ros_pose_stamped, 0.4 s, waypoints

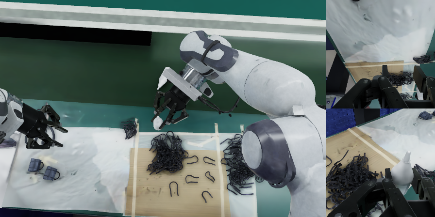R 481 19 95, -68 54 -50, 62 79 2, 32. L 379 311 162, -7 -52 -85, 99 -10 -2, 42. Camera 95 -28 1019, 43 3 -90, 8 -100 0
right_pose: {position: {x: 0.4808, y: 0.0188, z: 0.0955}, orientation: {x: -0.279, y: -0.819, z: -0.172, w: 0.471}}
right_gripper: {position: 0.0322}
left_pose: {position: {x: 0.3793, y: 0.3108, z: 0.1625}, orientation: {x: 0.711, y: 0.648, z: -0.209, w: 0.176}}
left_gripper: {position: 0.0423}

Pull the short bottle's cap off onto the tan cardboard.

right_pose: {position: {x: 0.4598, y: 0.0813, z: 0.1063}, orientation: {x: -0.275, y: -0.821, z: -0.161, w: 0.474}}
right_gripper: {position: 0.0000}
left_pose: {position: {x: 0.3733, y: 0.2989, z: 0.1709}, orientation: {x: 0.699, y: 0.678, z: -0.167, w: 0.158}}
